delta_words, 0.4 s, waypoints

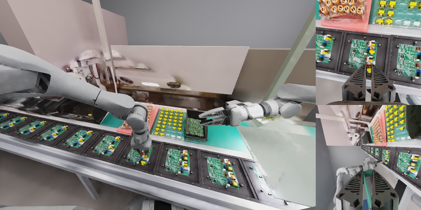R 218 325 420, -97 26 5, 25 97 -4, 33. L -86 574 415, -3 98 20, 99 5 -11, 17. Base. Camera 649, 0 50 87, 100 0 0

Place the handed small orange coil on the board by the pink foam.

R right 0 tipaway 0 open 1 L left 2 down 18 near 6 tipaway 0 close 14 B500500500
